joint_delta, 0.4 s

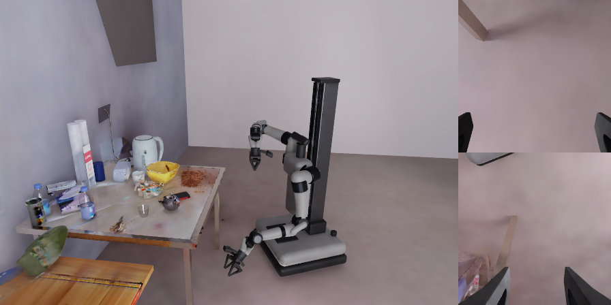R joints -91 59 -51 -131 17 -5 -98, 327 -26 68, 1 1 -100, 33 95 1, 39. L joints 5 14 -1 -97 0 40 1, 589 276 -406, 73 14 -67, -2 -98 -22, 89. Torso joints 120. Base. Camera 992 1656 825, -27 -90 -34, -96 29 0

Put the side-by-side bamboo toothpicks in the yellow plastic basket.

R500500500500500500500499 L500500500500500500500499 B519507498
